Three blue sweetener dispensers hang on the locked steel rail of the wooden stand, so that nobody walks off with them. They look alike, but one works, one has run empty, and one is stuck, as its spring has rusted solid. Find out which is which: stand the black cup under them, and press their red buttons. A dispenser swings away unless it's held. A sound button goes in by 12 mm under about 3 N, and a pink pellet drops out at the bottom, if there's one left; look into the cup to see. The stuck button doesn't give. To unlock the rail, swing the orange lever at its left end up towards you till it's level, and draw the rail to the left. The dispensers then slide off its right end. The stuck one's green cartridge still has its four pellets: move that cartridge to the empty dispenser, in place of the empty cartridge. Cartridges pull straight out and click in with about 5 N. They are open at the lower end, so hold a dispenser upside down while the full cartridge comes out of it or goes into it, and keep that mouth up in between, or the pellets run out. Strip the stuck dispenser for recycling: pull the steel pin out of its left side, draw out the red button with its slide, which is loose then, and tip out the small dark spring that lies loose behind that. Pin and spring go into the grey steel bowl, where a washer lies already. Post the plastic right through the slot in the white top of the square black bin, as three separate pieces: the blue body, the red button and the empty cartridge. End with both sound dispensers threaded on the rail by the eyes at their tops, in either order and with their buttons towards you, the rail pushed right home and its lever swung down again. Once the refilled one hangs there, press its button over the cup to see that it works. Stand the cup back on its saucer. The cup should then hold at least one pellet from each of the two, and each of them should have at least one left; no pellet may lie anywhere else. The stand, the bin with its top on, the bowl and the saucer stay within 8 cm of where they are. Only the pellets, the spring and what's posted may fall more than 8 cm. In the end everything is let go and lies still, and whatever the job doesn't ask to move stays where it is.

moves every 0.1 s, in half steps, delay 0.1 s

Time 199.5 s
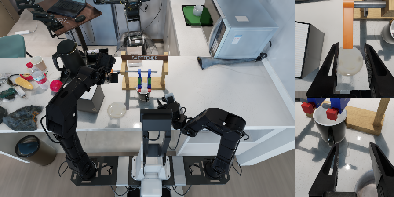C557 R517689373467531589594501535037 L451665387500577564600499501031

L496528518498500501495
L496516508496500501495
L494504502498500501494
L494500502500500500494
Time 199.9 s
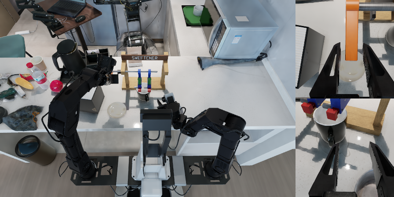C557 R517689373467531589594501535037 L450670390500577564600500501027

L496500501500500500494
L496500501500500500494
L498500501500500500494
L498500501500500500494
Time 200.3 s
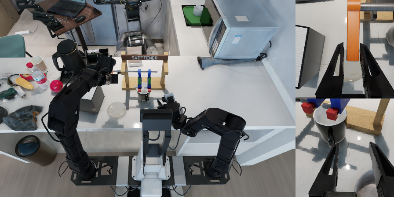C557 R517689373467531589594501535037 L450670390500577564600500501019

L498500501500498500494
L498500501500498500494
L497500499501498502495
L497500499501498502495
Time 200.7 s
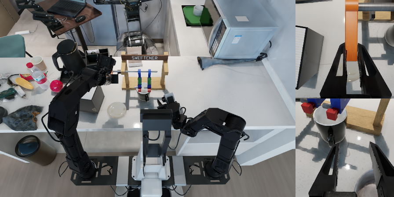C557 R517689373467531589594501535037 L450670390501577563600499500014

L497500499500500500495
L519500500500500500507
L542498499
L556498498498502501500
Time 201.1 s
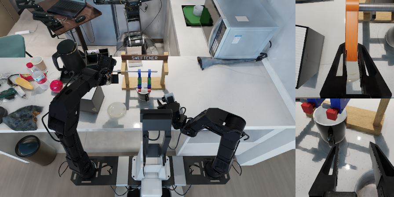C557 R517689373467531589594501535037 L450670390498577564600500503015

L569498498497506497500
L563500500497506497500
L557500500499508498500
L540506499510508499500
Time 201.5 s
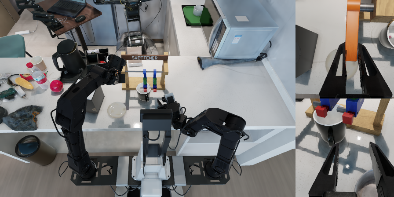C557 R517689373467531589594501535037 L458669390496578562600501505015

L528512501518506498500
L516518505528506497500
L511524509533506497500
L508528512535504497500
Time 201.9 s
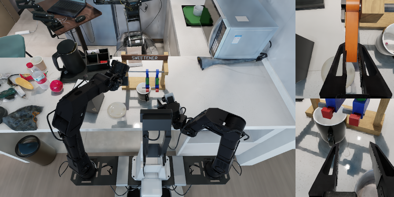C557 R517689373467531589594501535037 L461672391497568573600501503015

L507528515537504496500
L506528519535504499500
L505530521534502499500
L503528527534502499500
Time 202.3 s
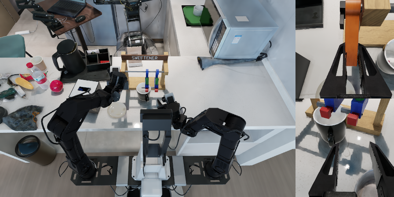C557 R517689373467531589594501535037 L461676395498548588600500502014

L501526529534502499500
L501522529532502500500
L501518527528500501500
L501516523522500501500
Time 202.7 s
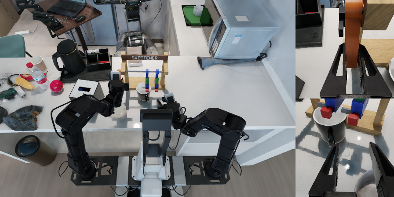C557 R517689373467531589594501535037 L461679400499525597600499501014

L500512519517502501500
L500508519515502499500
L500506519515500499500
L499506517515500501500
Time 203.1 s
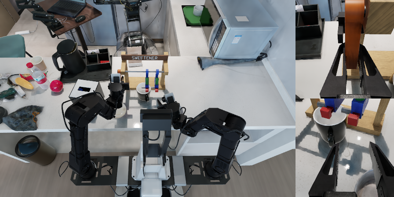C557 R517689373467531589594501535037 L461680404499512599600499501014

L500504513509502501500
L499504511506502500500
L497502511508500499500
L498504507
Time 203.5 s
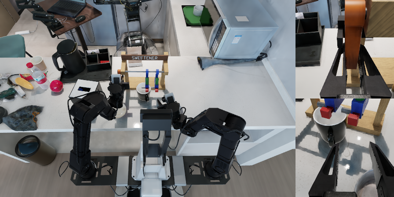C557 R517689373467531589594501535037 L461679406500505600600499500014

L499504504
L499504503
L499504503
L499504503
L499502503
L499502503
L499504503
L499504503501500502518
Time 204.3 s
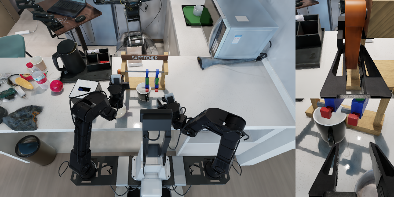C557 R517689373467531589594501535037 L461679406499503600600499501014

L499504503501500502518
L503502501500502500511
L504498501
hold
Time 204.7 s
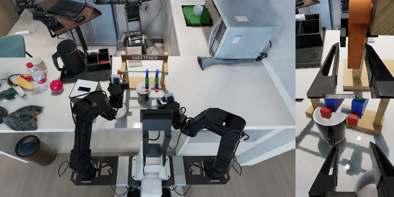C557 R517689373467531589594501535037 L460680407499503600600499502031

hold
R492504503499496498463 L502494470
R484508503501494497463 L505492439
R486506503502496499478 L508492449
R482510504500494500500 L525490456496512499500
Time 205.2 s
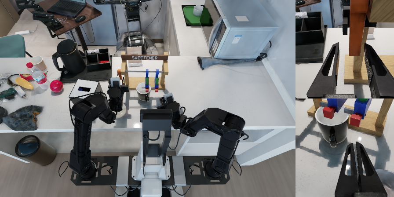C557 R516690373465531589593500537001 L460680401498504600600499502031

R474508504500492500500 L537492452490518501500
R470508506500490500500 L553488457487526504500
R470508506503490501500 L562482471486532503500
R470508506503490501500 L561480482486532503500
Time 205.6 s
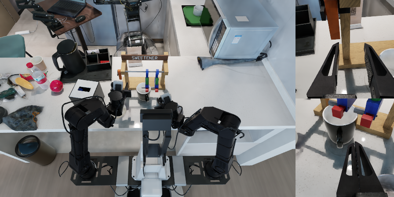C557 R511691373460530586591500542000 L467681393511513599599502489031

R470510506500490500500 L563476485486530503500
R471510508500490500500 L563478485486530503500
R471508508503490501500 L564478483486532503500
R473510507503492501500 L563480485486530503500
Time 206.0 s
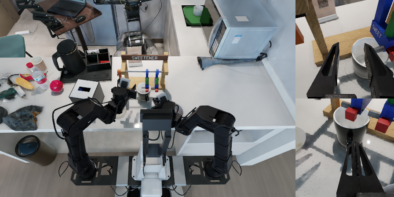C557 R506692374453529583587500549000 L479680390531526591594503467031

R475510506500492500500 L558482489486526503500
R480506504 L544484492492520501500
R487504504502496499500 L533492504496512499500
R489506504 L527500510496508501500
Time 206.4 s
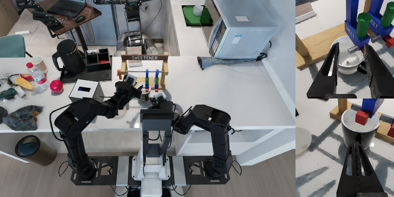C557 R502693375449528581585500553000 L488678389544534583588501453031

R489506504 L525506513496506501500
R491504503500496500500 L521508512496506501500
R490502501 L518508511
R494504502 L516506509498504501500
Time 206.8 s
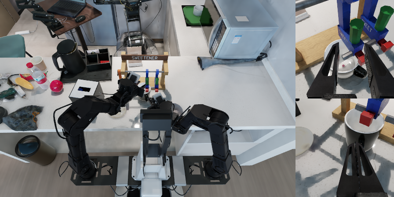C557 R500694375448528580584500555000 L492678391547536581586500449031

R492504503 L515506508
R492504503500498500500 L516504509498504501500
R492504501 L515504508
R496504501 L509502503
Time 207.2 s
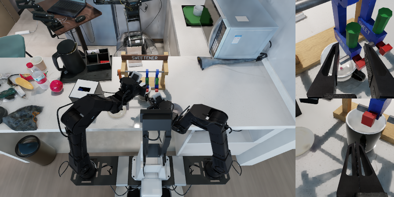C557 R499694375447528580583500555000 L494679392549537579585500448031

L504502501
hold
hold
hold
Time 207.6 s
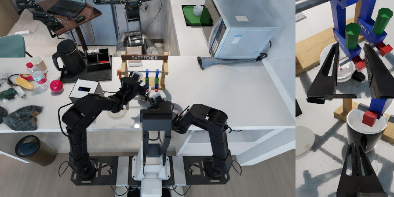C557 R499694375447528580583500556000 L495680393549537579585500448031

hold
hold
R498500507 L508504512
R496500514 L515510520
R498502513 L515514520
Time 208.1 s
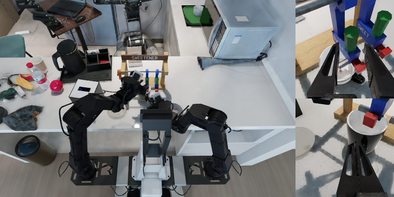C557 R499694376446527580583500556000 L496679394549537579585500447031

R498502513 L512514517
R498502513 L509510514
R498502513 L506508513
R498502513 L506508513
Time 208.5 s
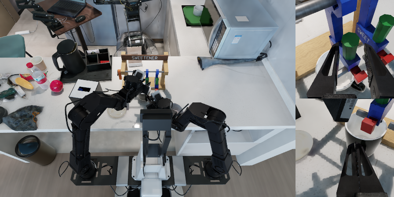C557 R498694379446527580583500556000 L499681397549537579585500447031

R499502509 L504506511
R499502504 L500504506498500501478
L497502503498500501478
L497498503500500500488
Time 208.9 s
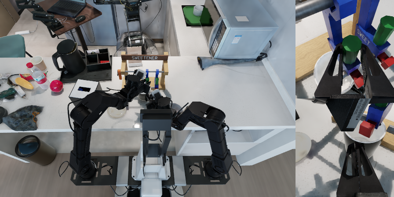C557 R498694380446527580583500556000 L500682398550538578585500447020

L497500503500500500491
L497500503500500500491
L499500503500500500491
L501496496
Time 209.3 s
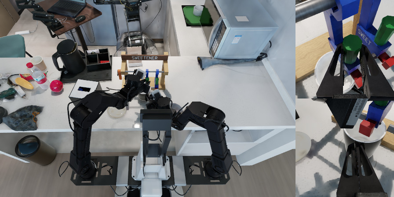C557 R498694380447527580583500556000 L499682398550538578584500446019

L501494491
L503496491
L504496492
L503496495
L503496495
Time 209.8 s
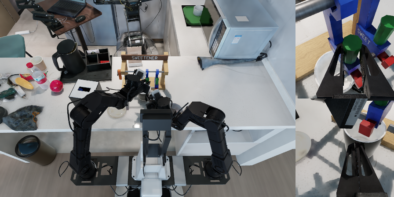C557 R498694380447528580583500556000 L499682398550538578584500446019

L503496495
L503496497
L501496497
L502496499
L500496500
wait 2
R500500506
R501500510
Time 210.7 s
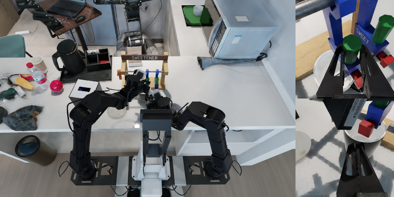C557 R498694380446528580583500556000 L500682398550538578584500446019

R503498516
R503498514
R501498515
R501500515
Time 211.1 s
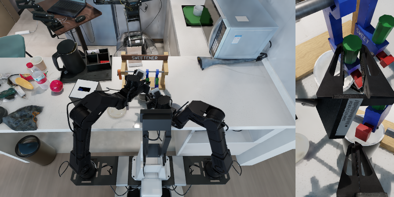C557 R498694383446528580583500556000 L500682398550538578584500446019

R504500518
R503498514
R503498514
R503500514
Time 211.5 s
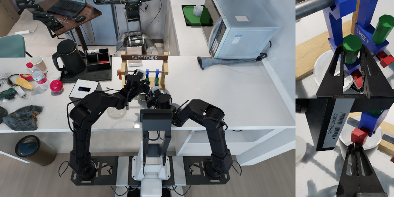C557 R498694385446528580583500556000 L500682398550538578584500446019

R504500511
R507500515
R510500518
R510500518
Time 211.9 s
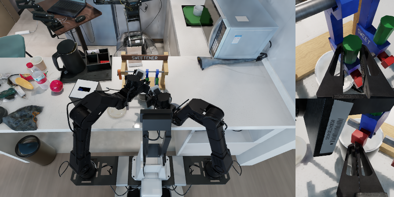C557 R497694386445528579582500557000 L499682398549538578585500447019

R508500518
R506500519
R508500516
R508500518
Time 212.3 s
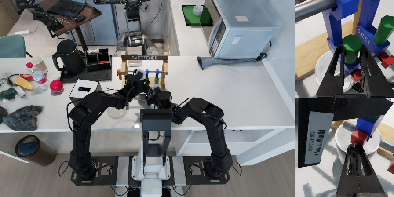C557 R498694388445528579582500557000 L499682398549538578585500447019

R509500520
R508500518
R509500514
R510500511 L503500497
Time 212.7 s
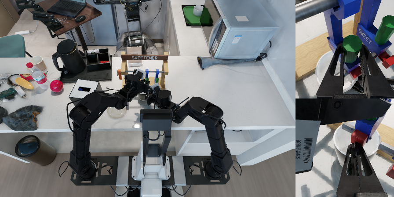C557 R497694390445528578582500557000 L499682398549538579585500447019

R510500511 L503500497
R510500511 L503500497
R510500511 L504500499
R510500509 L504498499
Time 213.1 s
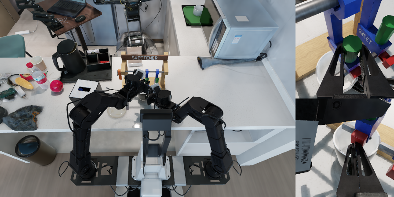C557 R498695390445528579582500557000 L499682398549538579585500447019

R507500508 L503500497
R503498503 L503500497
R503498503 L503498497
R503498503 L503498497
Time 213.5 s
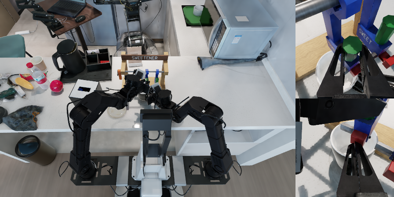C557 R498695391446528579582500557000 L499682398549538579585500447018

R503498503 L503498497
R499494473 L503498497
R495492442 L503498497
R490492446 L503500497
R493486448501494502500 L501500497502500499514
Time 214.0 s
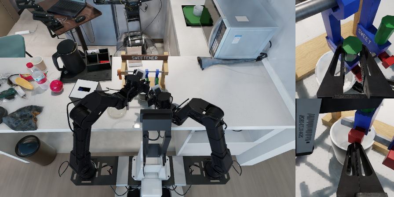C557 R500695387449528581585499553000 L499682398549538578585500447018

R500486443499494503500 L498500501502498499513
R516478435498494501540 L489496491500498500508
R535470440498496501540 L480496479
R542468450498498501540 L478492473
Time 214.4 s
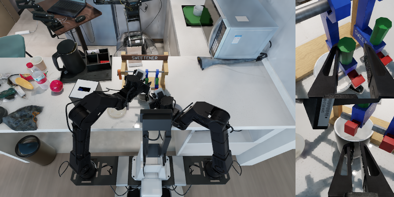C557 R504691380450527582586499552021 L499681396550537578584499446030

R542470450498498501529 L483496474502492499540
R546472449498498501515 L486504477502488499540
R548468448498498501505 L488510477502488499540
R527478461 L491508486501490502538
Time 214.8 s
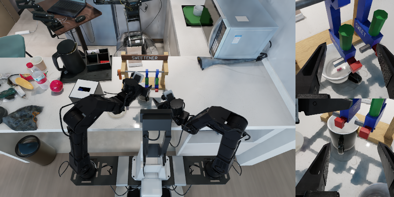C557 R514684373453527584587500549059 L496680391547535581587499450069

R530478463500498500500 L494514487501488502525
R540478457 L494520487502480499510
R548468448498498501500 L494528483502478499500
R530474463 L500524487501488502500
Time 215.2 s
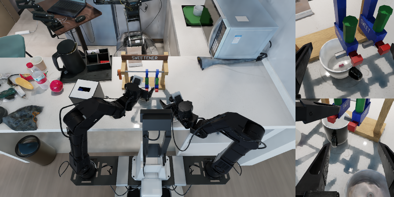C557 R523679368455527585588499547060 L494680389537533587592499461100

R507492477 L497530484501484502500
R493506485497494499500 L489532480503470501500
R491508486497494499500 L493544473503468501500
R491508486497494499500 L496548474503470501500
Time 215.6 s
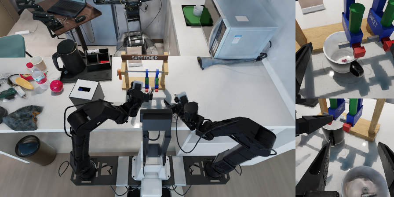C557 R526676365456526586589500546060 L493684386522530593597498477100

R491506486497494499500 L499538484501484504500
R491506486497494499500 L503536497499494504500
R492504490 L497534505499494503500
R494502494 L496536506499494503500
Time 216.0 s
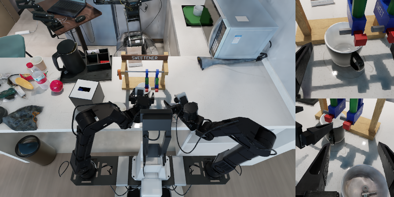C557 R526677365456527585589500546060 L493689383512529595599498488100

R496502495 L496534506499494503500
L496530506499494503500
L495528504499494503500
L495526504
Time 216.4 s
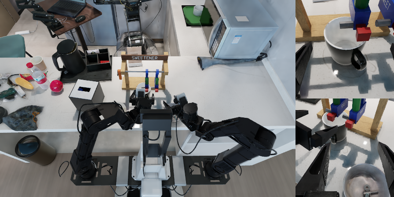C557 R525677364455528585588500547060 L493693384510529595600498491100

L495526504501496502500
L495522504
L494518502
L494512502
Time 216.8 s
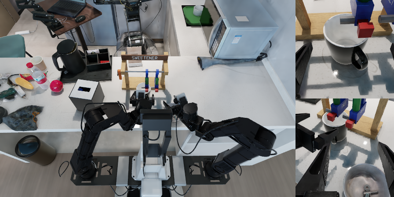C557 R525677364455528585588500547060 L493696384508528596600498492100

L494508502
L494508502
L494508502
L496508501
L498504501
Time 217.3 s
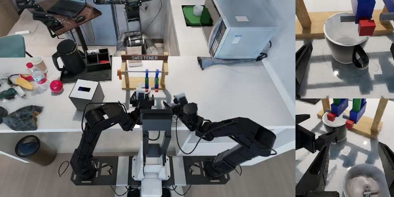C557 R525677364455528585588500547060 L493696384508529595600498492100

hold
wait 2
L493516523498506501500
L489532544498514501500
L483530537498508501500
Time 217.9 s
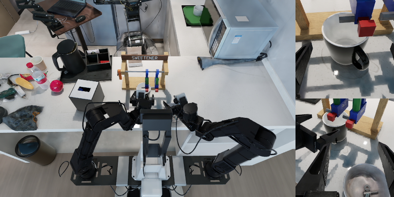C557 R525677364455528585588500547060 L493698387511529595599499488100

L489526535
L502516537500504500500
L504512537
L503510533
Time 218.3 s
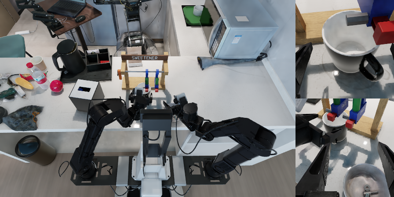C557 R525677364455528585588500547060 L491703394514530594599500485100

L505508528
L504506526
L503504522
L503504520
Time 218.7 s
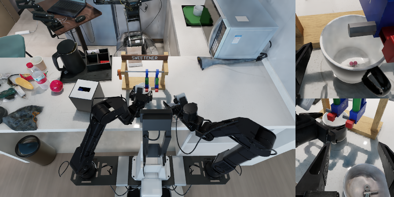C557 R525677364455528585588500547060 L492704398514530594599500485100

L503502516
L501502510500500500460
L502498506500500500460
L499498504500500500460
